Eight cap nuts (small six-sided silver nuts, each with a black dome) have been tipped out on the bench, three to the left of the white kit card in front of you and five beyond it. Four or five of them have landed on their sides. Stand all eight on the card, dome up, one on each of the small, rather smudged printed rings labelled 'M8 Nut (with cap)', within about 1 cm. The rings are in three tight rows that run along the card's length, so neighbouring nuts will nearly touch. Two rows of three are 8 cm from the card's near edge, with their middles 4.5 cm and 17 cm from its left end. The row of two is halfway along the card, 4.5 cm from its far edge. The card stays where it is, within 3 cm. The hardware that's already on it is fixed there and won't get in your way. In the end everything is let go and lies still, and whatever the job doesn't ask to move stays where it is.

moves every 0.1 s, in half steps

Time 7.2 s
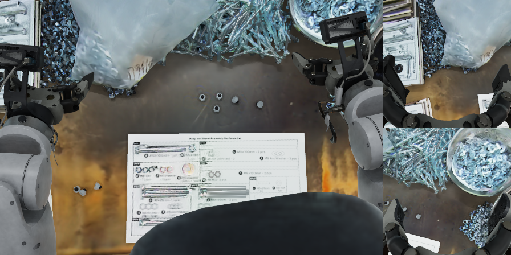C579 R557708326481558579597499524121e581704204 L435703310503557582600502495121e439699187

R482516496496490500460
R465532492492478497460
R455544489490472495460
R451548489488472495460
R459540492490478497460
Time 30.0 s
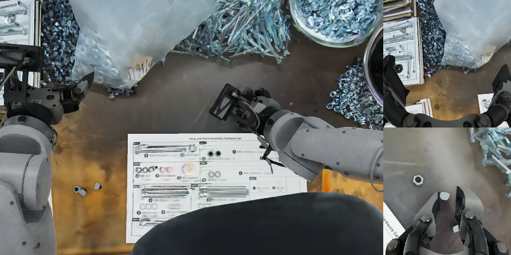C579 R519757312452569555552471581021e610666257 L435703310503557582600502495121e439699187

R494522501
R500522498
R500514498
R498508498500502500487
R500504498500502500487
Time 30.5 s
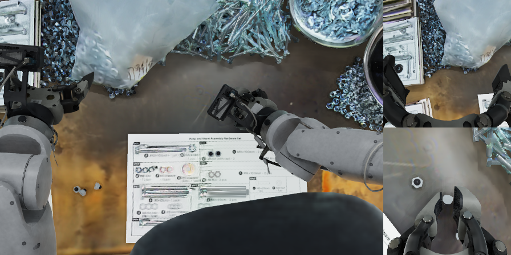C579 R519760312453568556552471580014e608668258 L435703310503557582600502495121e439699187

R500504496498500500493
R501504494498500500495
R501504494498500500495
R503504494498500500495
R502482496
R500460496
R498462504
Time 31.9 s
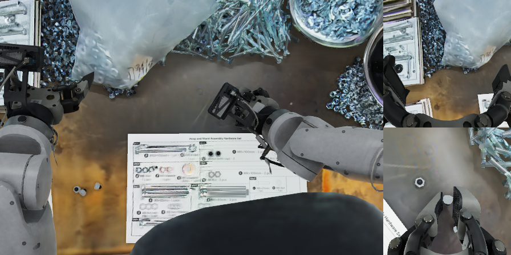C579 R519755312453569555552472580013e610665258 L435703310503557582600502495121e439699187

hold
hold
hold
R495492487493504493490
R493484473485510484490
R478474456482510482490
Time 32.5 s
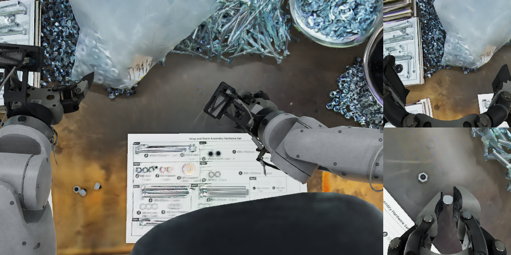C579 R519753308462577552555473579013e609664260 L435703310503557582600502495121e439699187

R473474443478512482490
R474478437476512480490
R472480437474510479490
R470484439474510479490
R470484439476510482490e444512523
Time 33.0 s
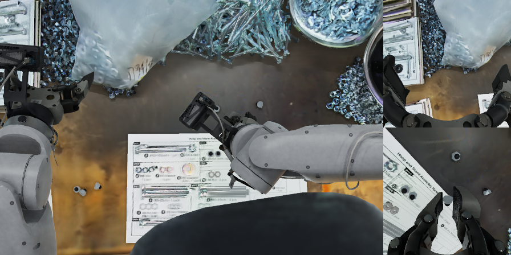C579 R516749292486592535560480577013e598662267 L435703310503557582600502495121e439699187

R472488437476510482490e442518516
R472496435474510481490
R474500437472510479490
R476500439474510479490
R476502441474510479490
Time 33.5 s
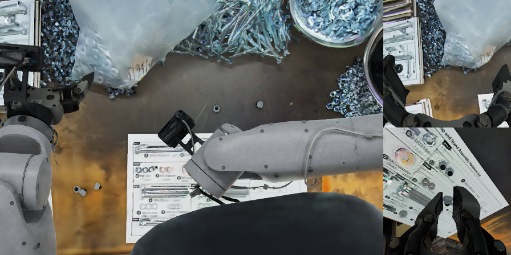C579 R511749275507599511565487575013e582664272 L435703310503557582600502495121e439699187

R478508440472508479490
R478510442474508481490
R478512440472510481490e427494507
R480516438470510479490e425494505
R482516454478506480490
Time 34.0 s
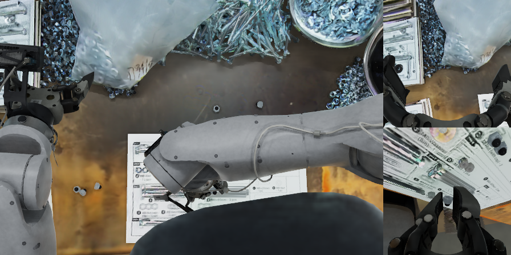C579 R507751259524596484570494571013e566665273 L435703310503557582600502495121e439699187

R487514469485502488490
R491514469481504488490
R495514469476506484490e448496495
R494512479483504488490e456486500
R496510496489502491490
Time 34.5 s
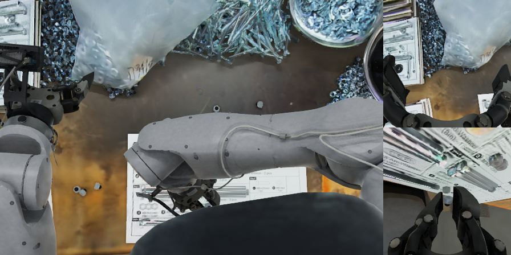C579 R505754252533589468572498569013e555665271 L435703310503557582600502495121e439699187

R499510492485504488490
R499516492491504491490
R498518496
R500516498e484488502
R502512498e483478506
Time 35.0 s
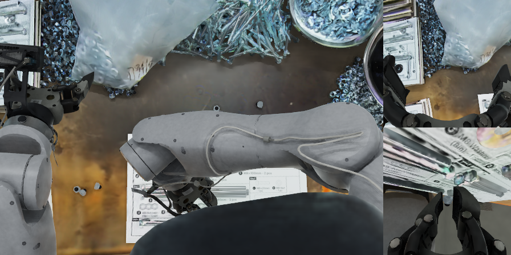C579 R504757250536585461574500568013e549665270 L435703310503557582600502495121e439699187

R505510509
R501512506
R500514502
R502510498e488490501
R502504498e490488503
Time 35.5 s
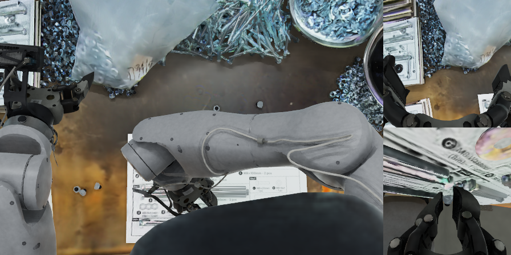C579 R504759250536585461574500568013e547663270 L435703310503557582600502495121e439699187

R503500506
hold
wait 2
R500500500500498500514
R500500500500498500507
R500484500
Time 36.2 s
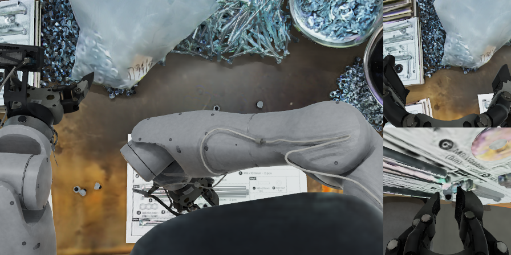C579 R504759251537585462573499569021e547662271 L435703310503557582600502495121e439699187

R500468502500496502500e496458516
R510464521502490504500e502444522
R525470551508484503500
R532474559506488503500
R536478562504490502500
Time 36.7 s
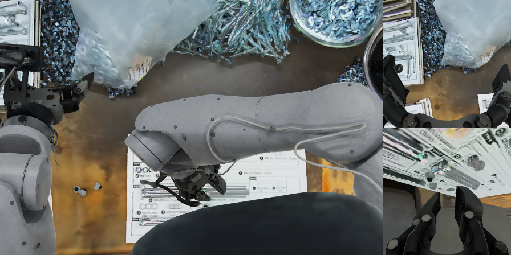C579 R509751259538587467566500575020e549652275 L435703310503557582600502495121e439699187

R534482560502492502500
R534486560502492502500e513460513
R536490564504492502500e509458511
R535490568506492501500
R534492566504492502500
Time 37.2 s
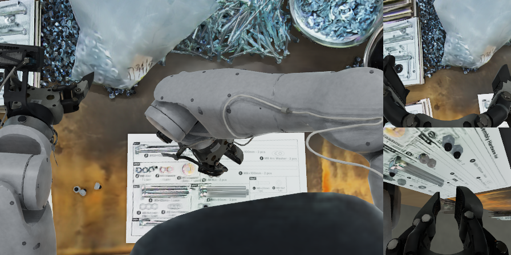C579 R517748274538588472559500581020e553644278 L435703310503557582600502495121e439699187

R536496566504492502500
R536498562504494502500
R534502562504494502500
R536504566504492502500e504484502
R534506564504492502500e500486502
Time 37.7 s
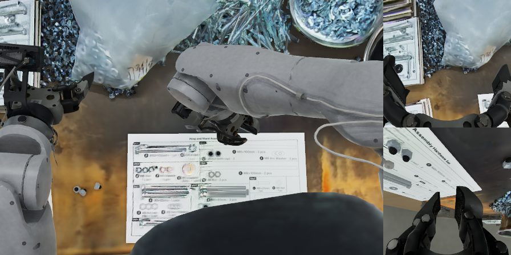C579 R525749290537590477552500585020e556642279 L435703310503557582600502495121e439699187

R534506564504492502500
R529510557504492504500
R526510543504494502500
R521510532502492502500
R517512528502490504500
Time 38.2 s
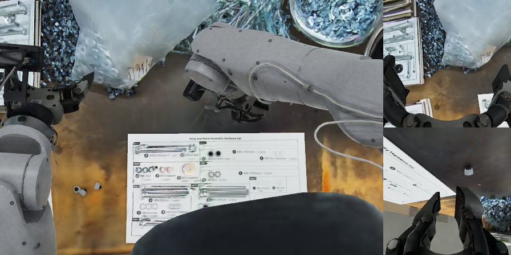C579 R531751301536592482544500590020e557641279 L435703310503557582600502495121e439699187

R512508519502494502500e496492500
R509506511502492502500e494488501
R508504517504486504500
R509504513502486504500
R509504511502488504500
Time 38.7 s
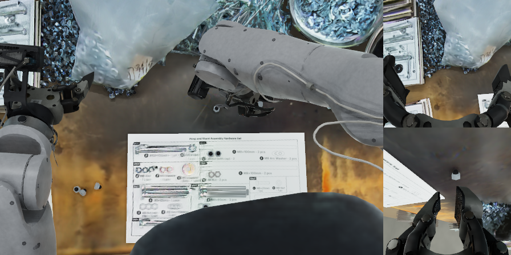C579 R533752305534593488536499593020e558640279 L435703310503557582600502495121e439699187

R507504509501486506500
R507506509502486504500
R508504505500492502500
R506504503500494502500
R505506507500492504500
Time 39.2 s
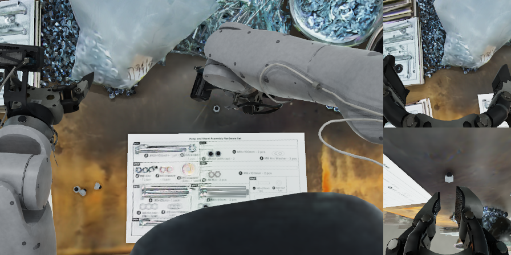C579 R534753308532594492527499596020e559639280 L435703310503557582600502495121e439699187

R504506504
R504502500
hold
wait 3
R502512498498500484500
R502522498493500469500
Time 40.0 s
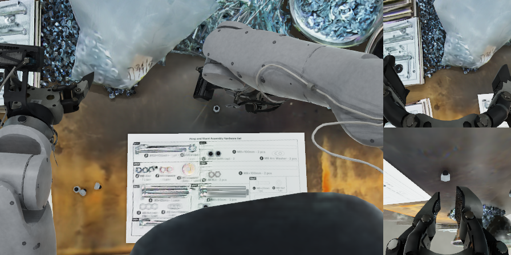C579 R536754308539591490526499597020e557642279 L435703310503557582600502495121e439699187

R490524497493500473500
R490520497494500479500
R494522499497500490500
R492530497
R498522498
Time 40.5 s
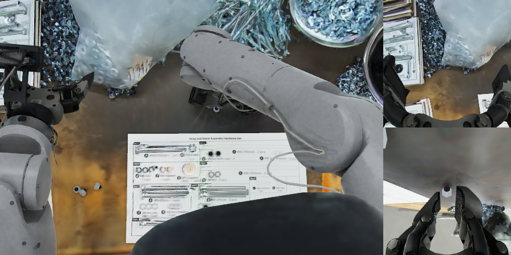C579 R535760308550586487525500597020e546655273 L435703310503557582600502495121e439699187

R498514498
R498506500500500500488
R498504500500500500488
R498504498500500500494
R496504496
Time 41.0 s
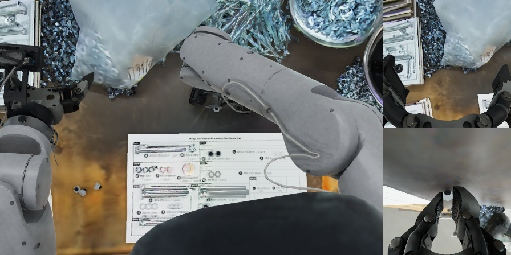C579 R535761308550585488525499597012e545656273 L435703310503557582600502495121e439699187

R496504496
R496504496
R496482496500500502504
R496460496
R500464504
R502486504
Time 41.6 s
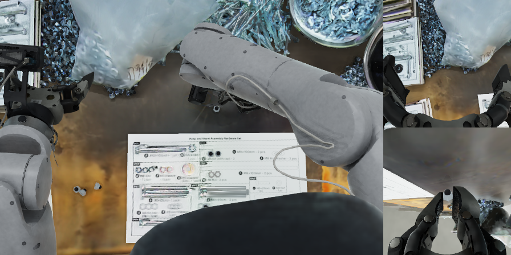C579 R535756308550586488525499597012e547650275 L435703310503557582600502495121e439699187

hold
hold
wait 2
R491492485503500510500
R485484472506500523500
R484474460507498531500
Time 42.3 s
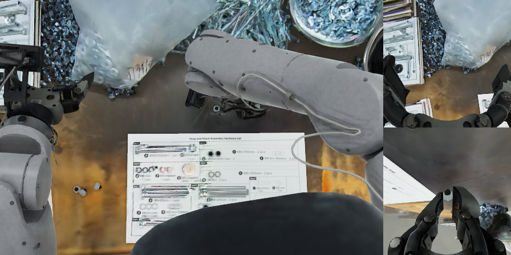C579 R533755305542590490526499597012e552644278 L435703310503557582600502495121e439699187

R481472452509498533500
R479476444507496535500
R478480442506496537500
R478482440507498535500
R476484439507498535500
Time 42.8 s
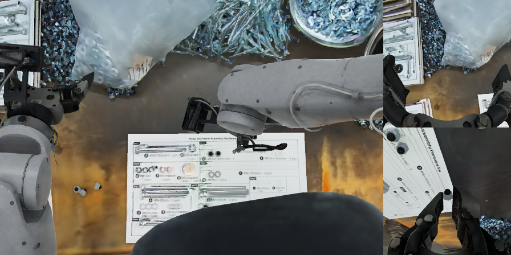C579 R525750290508600499524499597012e572629280 L435703310503557582600502495121e439699187

R476488439508498537500e581498492
R478490438506498537500e582510488
R477496431504500537500
R476500433506500537500
R479504430505498535500
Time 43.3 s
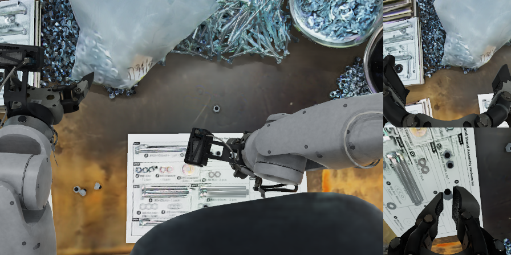C579 R518748277476597508522498597012e588630278 L435703310503557582600502495121e439699187

R481506430505498535500
R479510432505498535500e552552479
R481514430503498534500e549560477
R481516430502500536500
R484518436503500530500
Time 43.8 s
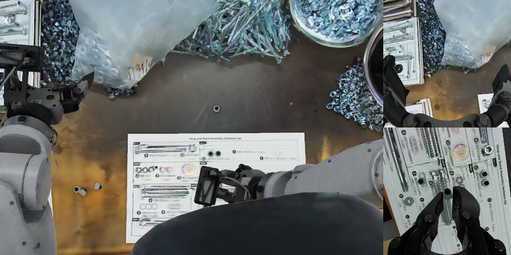C579 R510749261443581514521498598012e600643272 L435703310503557582600502495121e439699187

R495516453500500518500
R494514463500498522500
R491514471505498529500
R502520478502500516500
R504518482501500514500
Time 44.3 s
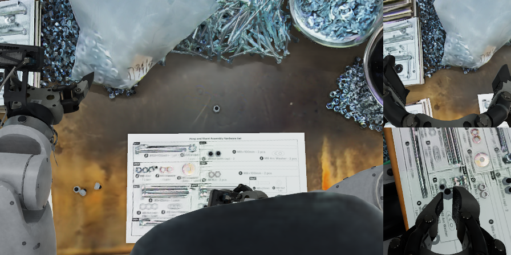C579 R507751253427567515519499598012e603653268 L435703310503557582600502495121e439699187

R497512488504500520500e518536476
R505522490501500510500e512530481
R506524497
R502516502
R500512500
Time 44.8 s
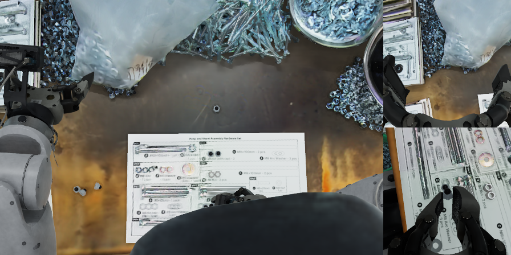C579 R507754252423561515519500598012e605658266 L435703310503557582600502495121e439699187

R500512500
R500514500
R500516500
R500510500
R500504500
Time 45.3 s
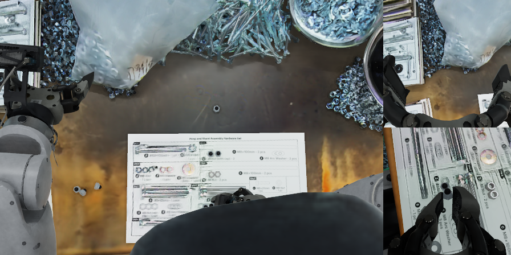C579 R507757252423561515519500598012e604659265 L435703310503557582600502495121e439699187

hold
hold
R500502500500500500514 L524518498496508500460
R500502500500500500508 L551536497492518501460
R500490500500500498500 L563546496490520501460
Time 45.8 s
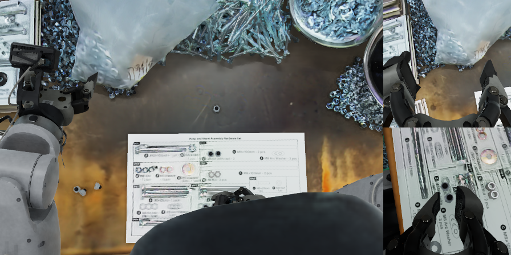C579 R507757252423562515519500598021e604659265 L442708310509560579599502487083e439699187

R500480500498502496500 L561544496490518501460
R498472500 L561542496492518501460
R500480500 L541530496494512501460
R513486509501502494500 L541532496494512501472
R526488519499502490500 L553538497492516503486
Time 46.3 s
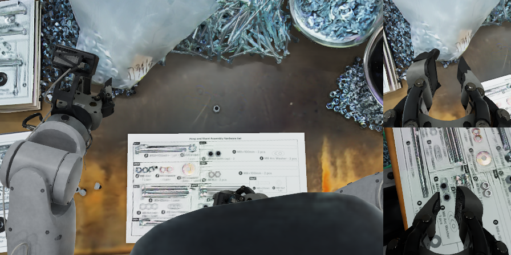C579 R508753252425564516520500598020e605656266 L453716309518565574597501475023e439699187

R530482525499502492500 L561542496492518503500
R522486520499502494500 L542528498496514502500
R530484525499502494500 L544530498494514501500
R541480532499502492500 L554536499492516501500
R550476543499504490500 L563542496492518503500
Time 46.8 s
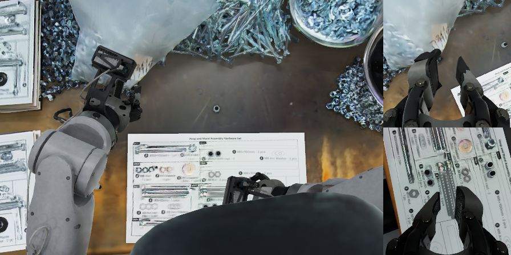C579 R517749259431570515521500598020e612646265 L468727308527571565592501460020e440700190

R533480531499504494500e534470477 L542528498496512502500
R533480533501504494500e535474473 L544528498496512502500
R541476536499504492500 L553536497494516503500
R546474545499504490500 L563542496492518503500
R533480531501504494500 L542528500494512503500
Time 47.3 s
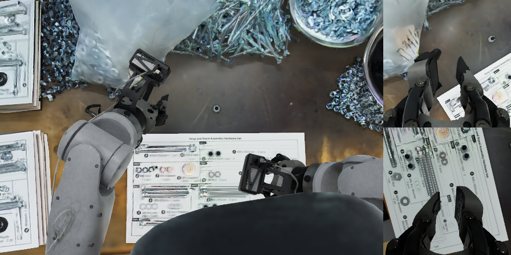C579 R527744268437576516524500597020e620637259 L481736307533575557586501449020e442700195

R533480531501504494500 L544528498496512504500
R541478532497502492500 L553536497494516503500
R546474545499504492500 L563542494492520503500
R533480535501504494500e525486470 L544526500496512504500
R536482538501504492500e525490466 L538522500496512504500
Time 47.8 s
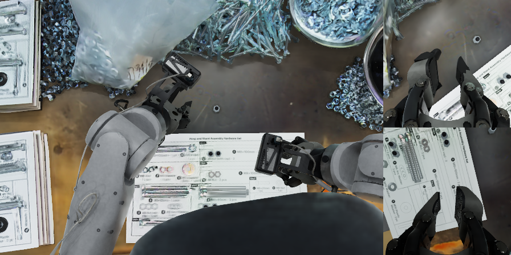C579 R535740275442580515525500597020e625631254 L492743306537578550579501439020e444700200

R546476543499504492500 L540526498493518505500
R551472553501506492500 L542528498493520505500
R553474553499506490500 L534522499493520505500
R555474552499504490500 L526516501493520505500
R553472551501504490500 L520512502495518508500
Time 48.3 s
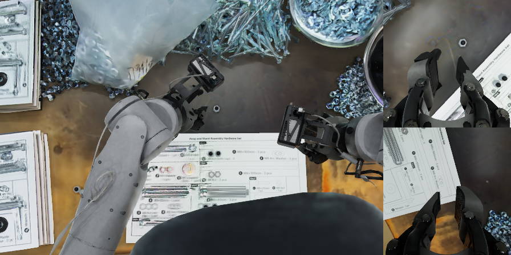C579 R548734286450585514527500596020e630627246 L501750305541584537567501425020e446699208

R548476545499506490500 L516510500495518508500
R538480538499504490500 L512506499493518505500
R531484531499502492500 L508504503495516506500
R524488524501502494500e505502490 L508502503497512506500
R518490520501502494500e505504494 L510504499495514506500
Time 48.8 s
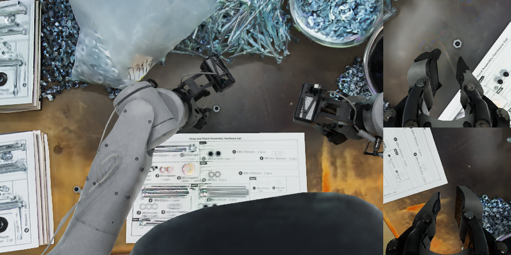C579 R556730293457589514529499596020e631625243 L503752305540587528556501417020e446697215

R515492514499504494500 L510504499495518506500
R513494511499502494500 L506502503497516508500
R507496511 L504500502497510506500
R503498506 L508502501495516506500
L510506499495524510500e489478547
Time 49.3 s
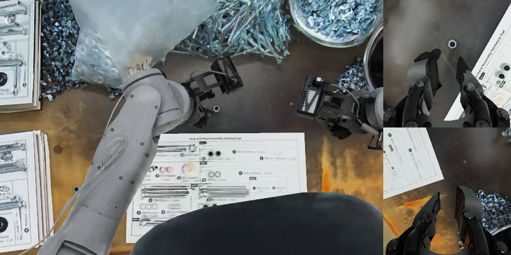C579 R559729296460591513530499595020e631625243 L505753304539590518542500409020e447694222

L508502503497516508500e482482538
L502504504499514508500
L504508500497516508500
L506506501497510506500
L504500502e488490515
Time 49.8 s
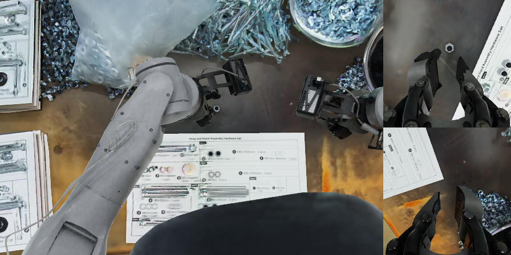C579 R559729296460591514530499595020e631625243 L507754304536593511531500405020e446691228

Le485494509
L496500502
hold
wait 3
L510512503
L520522504500498500500
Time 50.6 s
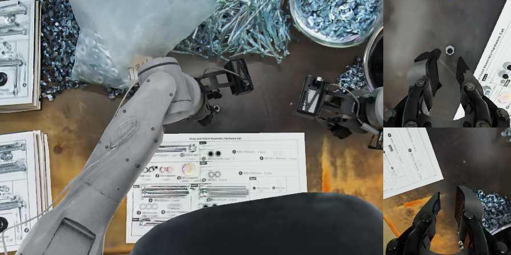C579 R559729296460591514530499595020e631625243 L508756305535593512531500405020e445690230

L520522502
L516516504500498500500
L506518503e495494510
L502522500e489494509
L494520501
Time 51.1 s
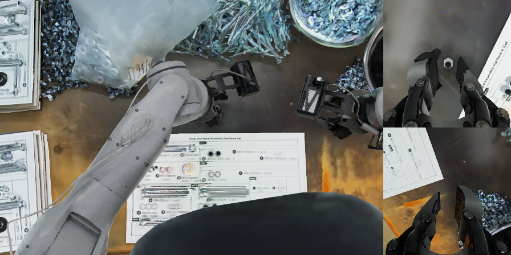C579 R559729296460591514530499595020e631625243 L511760305536593512532500405020e446689232

L494514501
L498506502500500500487
L498502500500500500487
L498500500500500500493
hold
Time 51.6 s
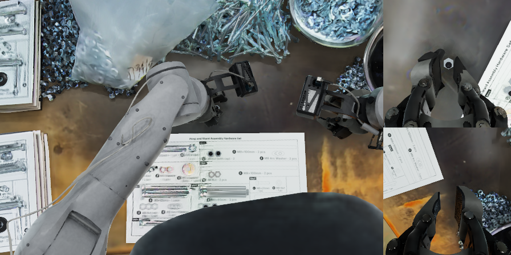C579 R559729296460591514530499595020e631625243 L510761305536593512533500405011e446689232

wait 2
L500478500500500500504
L500456500
L504468502
L502492500
hold
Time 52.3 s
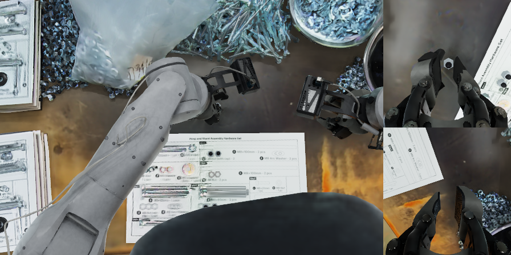C579 R559729296460591514530499595020e631625243 L510756305536593512532500405011e445689231

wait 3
L493488473
L489474449500502500500
L490476435
L491482431502504498500
L489486427e450512457
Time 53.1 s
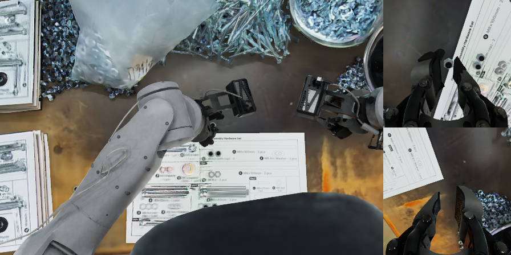C579 R559729296460591514530499595020e631625243 L508751292536593512531501405011e438694221

L493492449e460502478
L491496451500504502500
L490496437500504500500
L489500425
L491502449e466496479
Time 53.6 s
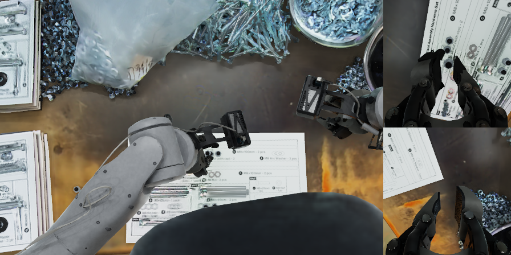C579 R559729296460591514530499595020e631625243 L505750277536593512530500404011e429695212

L493504449498504500500e464492482
L488506441
L489510427500504500500
L493508447
L495512449500504500500
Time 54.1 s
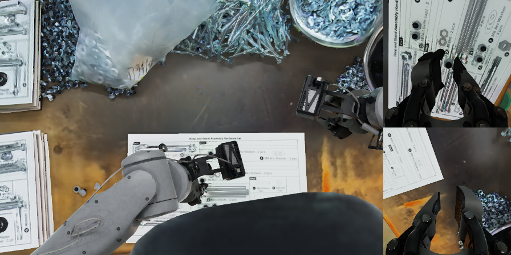C579 R559729296460591514530499595020e631625243 L502751263536593511527501404011e421694204

L491516447e466488477
L491516447498504500500e468488481
L492514459
L497514466500504500500
L498510476
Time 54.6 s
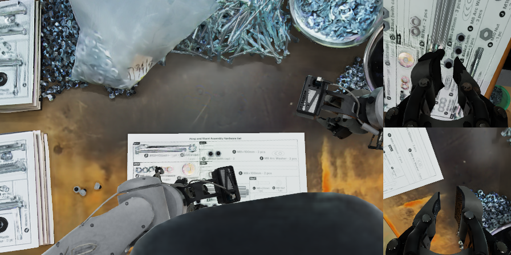C579 R559729296460591514530499595020e631625243 L500755253536593510524501403011e415692199

L500508484500504500500
L499510486
L499514488
L501516494
L498516498
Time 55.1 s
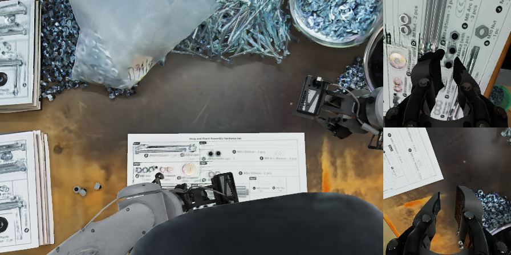C579 R559729296460591514530499595020e631625243 L500758251536593510523501403011e415692197

L500512498
L500512498
L502514498
L502514498
L502508498
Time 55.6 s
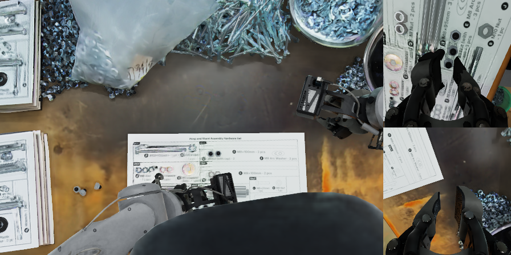C579 R559729296460591514530499595020e631625243 L500760251536593510523501403011e415692197

L502504498
hold
hold
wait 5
L500500500498500500514
L500498500498500500508
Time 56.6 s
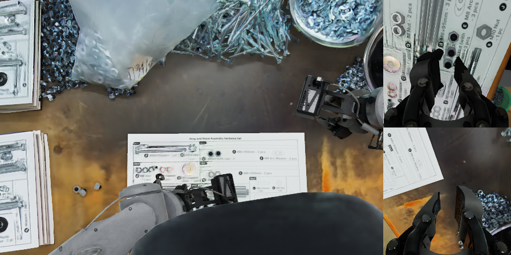C579 R559729296460591514530499595020e631625243 L500761250536593508523500403017e415692198

L500482502500502502500
L500464504500504504500
L477460508499506510500
L453466511499508514500
L436472516499508514500
